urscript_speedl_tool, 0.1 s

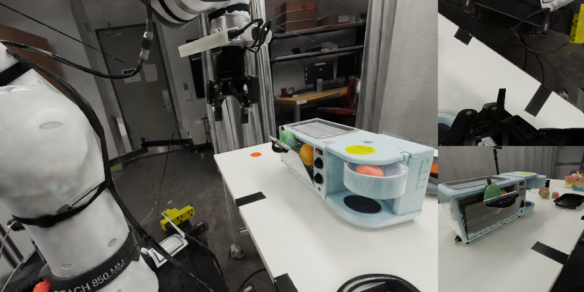R 13 98 467, -14 99 -8, -72 -5 69, 81. Camera 433, -5 32 95, 99 17 0

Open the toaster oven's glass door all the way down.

speedl(in_tool([-0.132, -0.022, 0.008, 0.30, 0.02, -0.40]), a=5)
rq_move(50)
